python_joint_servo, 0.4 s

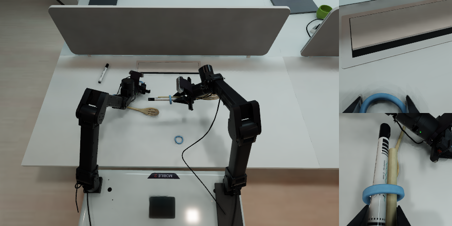R joints 15 111 85 -41 -55 -64, 379 -58 138, -1 84 -54, 100 0 -1, 25. L joints -16 131 72 32 0 1, 563 144 9, 84 -24 -48, -27 -96 -1, 41. Camera -154 -35 966, 48 1 -88, 1 -100 0
right.servo_j([0.270, 1.939, 1.487, -0.716, -0.952, -1.113])
right.gripper.move(0.025)
left.servo_j([-0.280, 2.287, 1.258, 0.558, -0.009, 0.024])
left.gripper.move(0.041)

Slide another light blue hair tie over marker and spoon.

right.gripper.move(0.000)
left.servo_j([-0.282, 2.161, 1.215, 0.474, 0.013, -0.035])
left.gripper.move(0.000)
